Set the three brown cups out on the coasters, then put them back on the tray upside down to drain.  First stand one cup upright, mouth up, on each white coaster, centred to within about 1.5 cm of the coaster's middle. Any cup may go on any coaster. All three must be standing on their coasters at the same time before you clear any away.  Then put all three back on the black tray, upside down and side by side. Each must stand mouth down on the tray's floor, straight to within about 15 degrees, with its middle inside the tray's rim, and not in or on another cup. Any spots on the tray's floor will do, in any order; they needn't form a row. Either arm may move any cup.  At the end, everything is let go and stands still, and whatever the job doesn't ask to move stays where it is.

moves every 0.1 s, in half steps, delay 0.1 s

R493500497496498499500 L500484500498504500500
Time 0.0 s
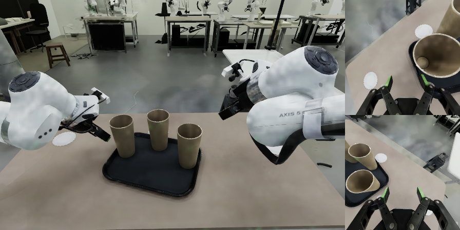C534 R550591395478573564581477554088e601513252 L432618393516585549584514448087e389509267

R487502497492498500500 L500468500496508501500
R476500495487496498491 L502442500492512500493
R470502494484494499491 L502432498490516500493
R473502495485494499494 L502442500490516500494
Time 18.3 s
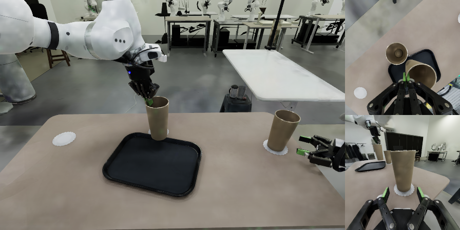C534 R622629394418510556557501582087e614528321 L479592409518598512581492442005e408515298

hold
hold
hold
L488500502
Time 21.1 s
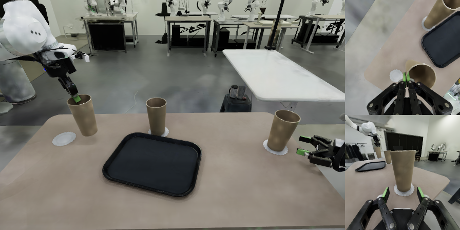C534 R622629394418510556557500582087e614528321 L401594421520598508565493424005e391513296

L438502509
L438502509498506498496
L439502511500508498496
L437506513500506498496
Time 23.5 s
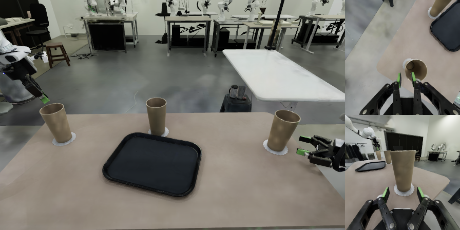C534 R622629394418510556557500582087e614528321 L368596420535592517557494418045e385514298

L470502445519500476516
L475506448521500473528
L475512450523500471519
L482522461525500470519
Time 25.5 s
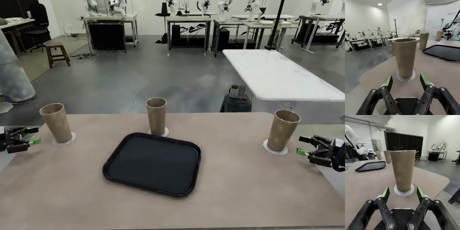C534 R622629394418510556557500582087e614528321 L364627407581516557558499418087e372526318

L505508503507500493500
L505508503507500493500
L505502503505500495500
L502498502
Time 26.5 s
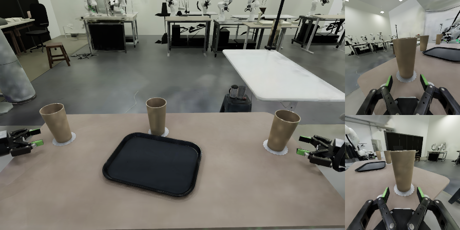C534 R622629394418510556557500582087e614528321 L365629408581510558558500419087e370530322

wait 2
R493504506 L507502505
R486508511 L517508511
R468516523 L533516524
R459522529 L543522532
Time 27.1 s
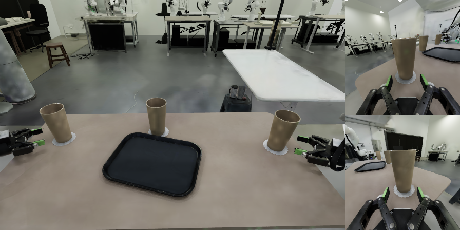C534 R620630395418510556557501582087e614528321 L368630409581510557558499418087e371530322

R452520534 L548520537
R452514536 L546514537
R457506531 L541508532
R462504526 L537506529
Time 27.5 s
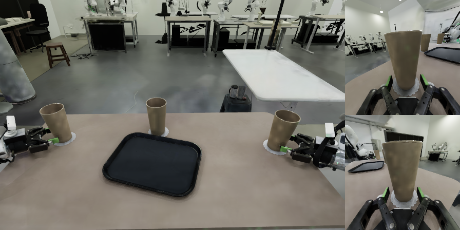C534 R609633403418510556556501583087e610529323 L379633416581510557558500418087e375531325

R477500517 L523504522
R486500513 L513504516
R495500507500502500460 L506504507498500500460
R496500503500500500460 L503504504498500500460
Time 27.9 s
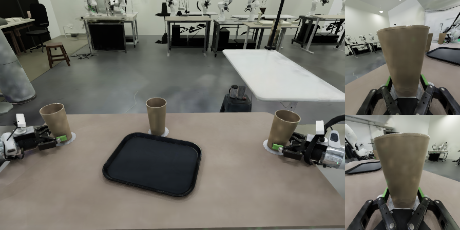C534 R605633406418510557557500582084e608528323 L383633419581510557558499418084e376531325

R498500500500500500460 L501502504500500502460
R498500500500500500460 L500502502500500502460
R500488500500500500460 L500490502500500500460
R500474500500500500460 L500478502500500500460
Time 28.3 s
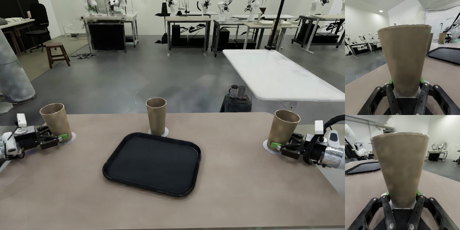C534 R605633406418510557557500582072e608527321 L383633420581510557558499418072e377530324

R500448500493500506460 L500448500493498495460
R500432498486502511490 L500430498485498489490
R500422498477502517490 L502420498478498482490
R499424496471502520490 L502424498473496477490
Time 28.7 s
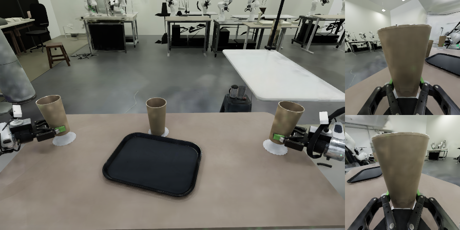C534 R605619406418509557558514580072e608521313 L383619420581509557558486420072e377524317

R500424498470502523490 L502426500471496477490
R500424498470502523490 L502422498471498477490
R500434498475502519490 L500430498474498481490
R502444500479502517490 L498442498478498484490
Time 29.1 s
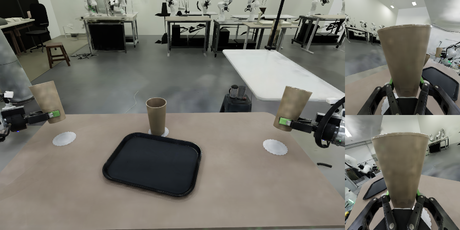C534 R605603406418507557555539574072e607516301 L383604420582507557555460427072e378519308

R500474498487500509490 L502472500488498492490
R500494498 L502494500
R500504500 L502506500
hold
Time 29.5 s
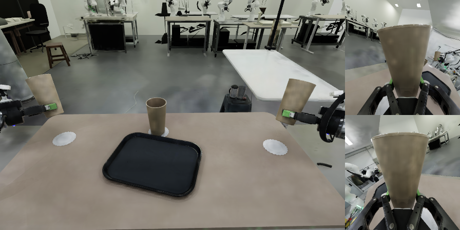C534 R605600406418507557553546571072e607514297 L383600420581508558554454430072e379517305

hold
hold
hold
hold
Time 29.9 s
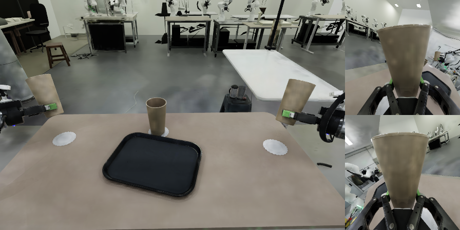C534 R605600406418507557553546571072e607514297 L383600420581508558554454430072e379517305

hold
R489500496495500505490 L500500500464498473490
R478500492489500508490 L500500500428494447490
R460498484480498514490 L498498502419492441490
R449494482471498518490 L498496500417492442490
R443496479469496519490 L500496500417494442490
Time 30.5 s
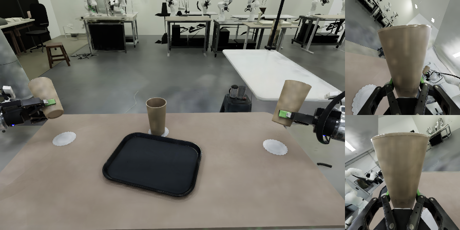C534 R598600403416506554546561565072e607513294 L383600420581507558526407475072e378517306

R443498479469496519490 L500496500417494442490
R444498477468498521490 L507498496450500465490
R444498477467498519490 L517498492483504489490
R443496479469498519490 L534500485486510491490
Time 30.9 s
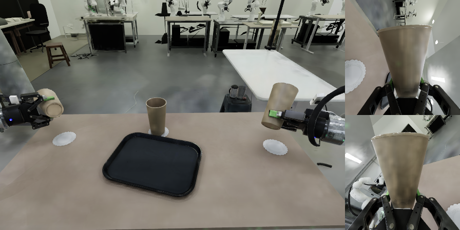C534 R586600398413506550533581548072e605512289 L385600420582507556499401513072e379517306

R443496481469496519490 L545500481481512488490
R443498479467498519490 L552496477479514486490
R445496479467498517490 L552496477479514486490
R443496479467498517490 L552496477477514488490
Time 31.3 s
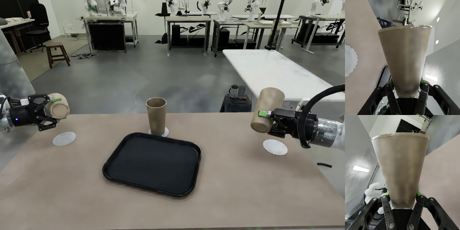C534 R573600394411505545520594527072e605511285 L395600415588505547491405528072e380517306

R443496481467496517490 L552498477477514488490
R443498481466496515490 L554496477476516491490
R445496479466498515490 L552498475476516491490
R445496479466498515490 L550496477476514491490
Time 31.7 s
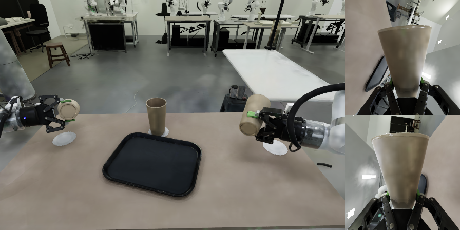C534 R561599389409505541507600502072e604511281 L407600411593506536488412546072e381517306

R442498477466498515490 L552496477476514491490
R443498481466496515490 L554498477476514493490
R443496479466496515490 L554496477476516493490
R445498479466496513490 L552496477474516493490
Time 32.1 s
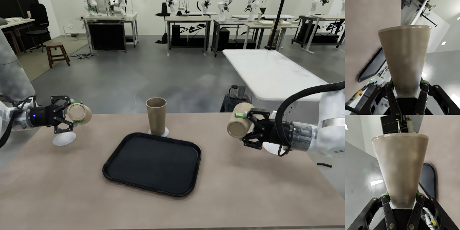C534 R549599384407504536495597477072e603510278 L418599406597504524488423563072e383517306

R445498479466498513490 L550498477474514495490
R443496481466498513490 L551500479475514497490
R445498479466496511490 L552498477474516495490
R443500479466496511490 L553498479474516495490
